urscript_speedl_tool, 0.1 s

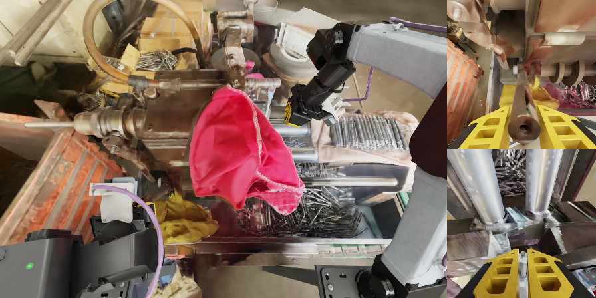R 179 466 340, -37 92 -12, -2 -13 -99, 5. L -189 458 103, 1 72 70, 100 -1 0, 25. Camera 539, -1 88 48, 100 1 0

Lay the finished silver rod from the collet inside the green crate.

speedl(in_tool([0.182, 0.045, -0.093, -0.12, 0.10, -0.40]), a=5) # right
rq_move(255) # right
speedl(in_tool([0.000, 0.000, 0.000, 0.00, 0.00, 0.00]), a=5) # left
rq_move(255) # left
